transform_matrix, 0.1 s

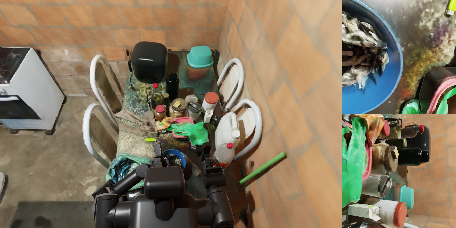R 468 -227 227, 96 13 -24, 14 -99 0, 107. L 352 -38 97, 36 -35 -87, 12 -90 41, 8. Camera -83 -6 1379, 54 -3 -84, -3 -100 2
right matrix: 0.237 0.135 0.962 0.468 0.028 -0.991 0.132 -0.227 0.971 -0.004 -0.238 0.227; gripper: 0.107
left matrix: 0.925 0.122 0.361 0.352 0.253 -0.904 -0.345 -0.038 0.284 0.411 -0.867 0.097; gripper: 0.008

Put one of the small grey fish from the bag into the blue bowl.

left matrix: 0.925 0.121 0.360 0.353 0.253 -0.903 -0.346 -0.039 0.284 0.412 -0.866 0.097; gripper: 0.015
